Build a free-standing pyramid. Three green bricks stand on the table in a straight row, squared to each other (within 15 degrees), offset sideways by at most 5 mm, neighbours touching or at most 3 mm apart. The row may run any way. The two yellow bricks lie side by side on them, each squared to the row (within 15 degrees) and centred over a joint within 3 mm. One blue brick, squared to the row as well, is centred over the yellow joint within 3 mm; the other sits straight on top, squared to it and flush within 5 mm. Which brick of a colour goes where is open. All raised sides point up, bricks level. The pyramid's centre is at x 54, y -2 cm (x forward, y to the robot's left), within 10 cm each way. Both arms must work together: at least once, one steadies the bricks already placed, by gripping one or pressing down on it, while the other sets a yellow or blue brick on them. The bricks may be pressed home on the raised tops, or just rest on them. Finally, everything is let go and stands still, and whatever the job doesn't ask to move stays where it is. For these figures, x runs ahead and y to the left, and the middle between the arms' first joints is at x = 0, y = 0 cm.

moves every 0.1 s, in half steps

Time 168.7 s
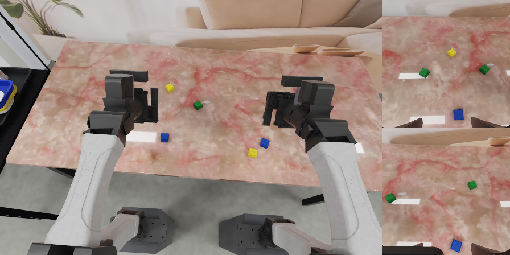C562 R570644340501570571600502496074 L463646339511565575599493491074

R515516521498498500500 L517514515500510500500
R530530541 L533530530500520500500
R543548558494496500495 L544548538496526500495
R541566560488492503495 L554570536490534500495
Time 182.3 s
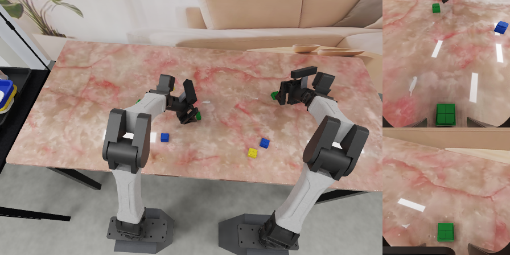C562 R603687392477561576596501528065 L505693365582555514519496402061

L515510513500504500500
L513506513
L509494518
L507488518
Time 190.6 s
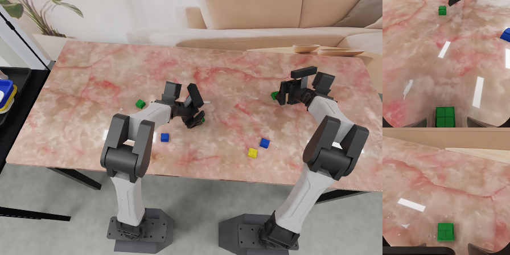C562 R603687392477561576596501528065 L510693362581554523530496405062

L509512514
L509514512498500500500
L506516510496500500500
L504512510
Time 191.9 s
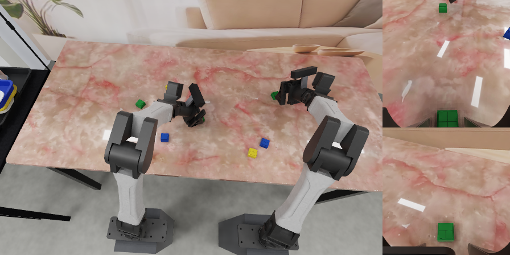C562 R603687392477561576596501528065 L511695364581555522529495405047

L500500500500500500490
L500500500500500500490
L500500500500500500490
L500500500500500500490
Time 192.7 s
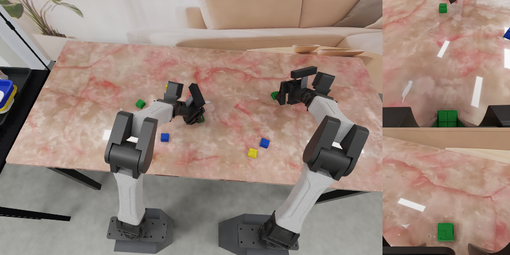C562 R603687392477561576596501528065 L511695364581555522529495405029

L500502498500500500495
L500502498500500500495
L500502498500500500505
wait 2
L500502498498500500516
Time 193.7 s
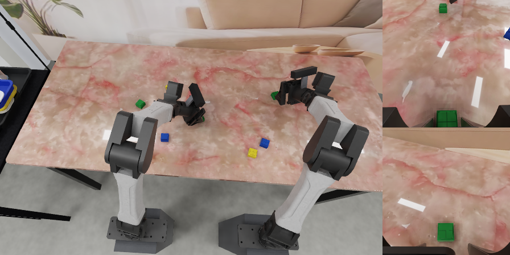C562 R603687392477561576596501528065 L511695364581555522530495405042

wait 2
L498506498498500502500
L498510498
L498510498
L498510498
L500506498
L500506498
L500506498498502500495
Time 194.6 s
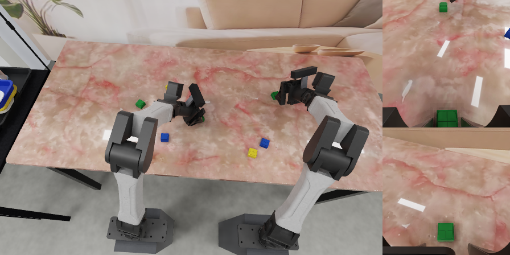C562 R603687392477561576596501528065 L511696364580555522530495405042

L500506498498502500495
L500502500498502500490
L500498500500500500490
L502494504502500500495
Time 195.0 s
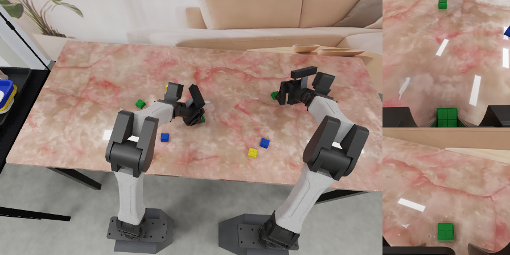C562 R603687392477561576596501528065 L511697363580556521530493405030

L502492504502500500490
L500492504502500500495
L502492504502500500495
L502462504508504498495
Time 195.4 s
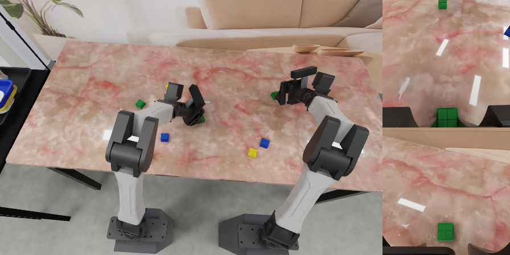C562 R603687392477561576596501528065 L511697363580556521530493405029

L502432504516508497505
L494414510518522499500
L487396521522536499500
L504418536524546493500
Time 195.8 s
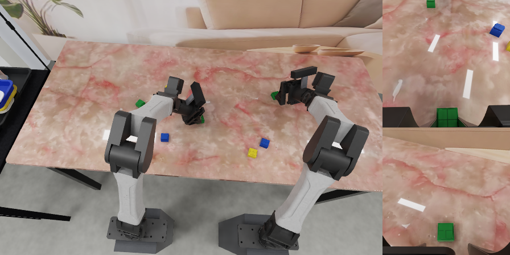C562 R603687392477561576596501528065 L510690361580559510519491402029

L512456543524544489500
L515504529514538489500
L514532507504526494500
L514524507504516494500
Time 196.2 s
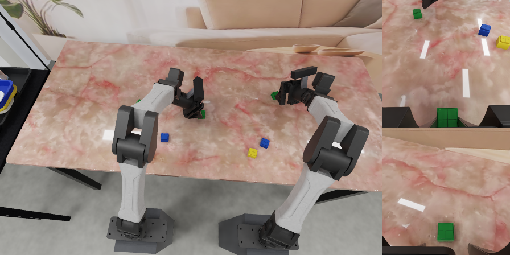C562 R603687392477561576596501528065 L512690364582557499503494400029

L516504509506510494500
L517496511506508494500
L516500507504506494500
L518506501500506496500
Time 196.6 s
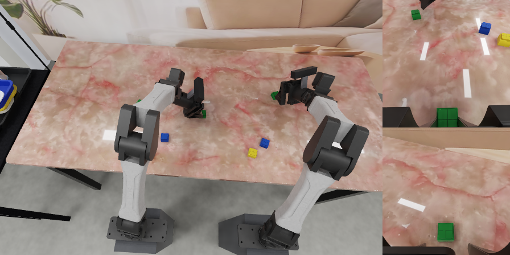C562 R603687392477561576596501528065 L513692366583556497499496400029

L520510499498506496500
L516504501
L510498502
L506494504
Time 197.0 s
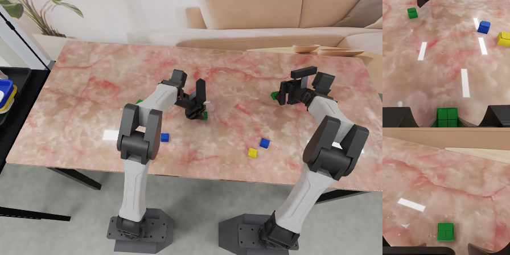C562 R603687392477561576596501528065 L514694365583556496498495400029

L506494504
L506494504
L504496502
hold
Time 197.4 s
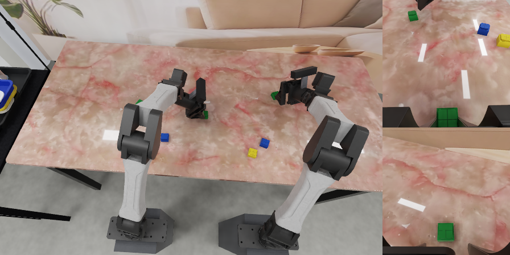C562 R603687392477561576596501528065 L515693366583555495497496400029

hold
hold
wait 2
R499490520504500500500 L508504500
R500482538508498498500 L516508499500504500500
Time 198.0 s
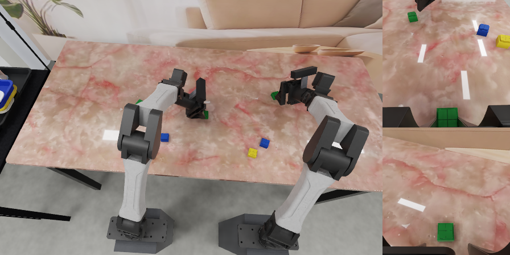C562 R604687393477561576596501528065 L516693366584554495497496400029

R494498542506496498500 L522514499
R492512536 L524516497500506500500
R487518525500496500500 L518512495
R483520521 L512508501
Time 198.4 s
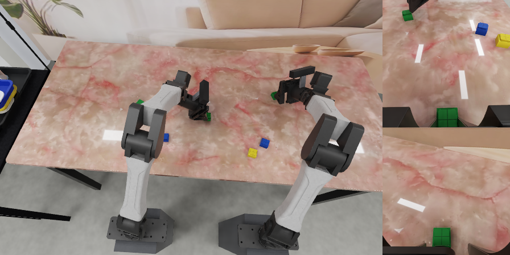C562 R604690396477561576596501528065 L518696365583555492494494400029

R485512523500496500500 L506504504500500500500
R487506523 L506504504
R489500523 L506504502
R489502517 L504504502
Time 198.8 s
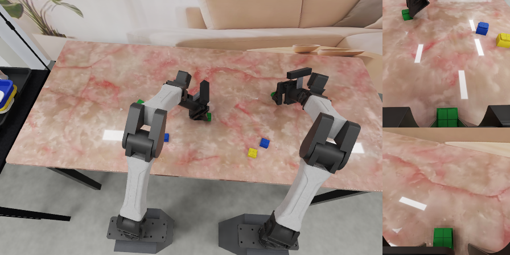C562 R603694397476562575596502529065 L519696365583555492494494400029

R489502517502498500500 L504502502
R489506515 L504502502
R489508515500498500500 L504500502
R489504515 L504500502
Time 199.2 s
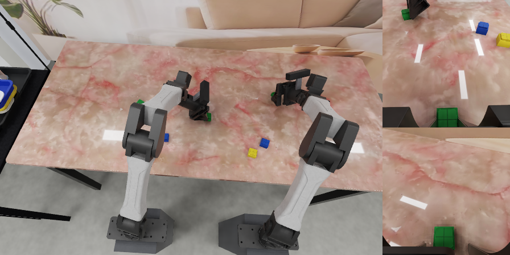C562 R603696396476563574596503529065 L519697365583555492494494400029

R489498517 L504500502
R491492516
R491490516
R491490516
